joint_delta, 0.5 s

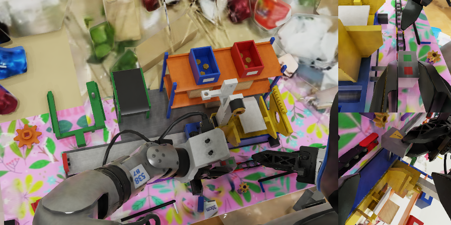R joints -37 -69 100 -12 -62 24 -30, 183 -98 69, 50 75 -44, -9 55 83, 80. L joints -56 46 -91 11 -42 -14 -24, 197 -34 51, -8 -87 -48, -100 9 0, 19. Camera 20 194 715, 40 -21 -89, -28 -95 10

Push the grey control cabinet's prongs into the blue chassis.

R500500500500500500500501 L493484509532483501483488
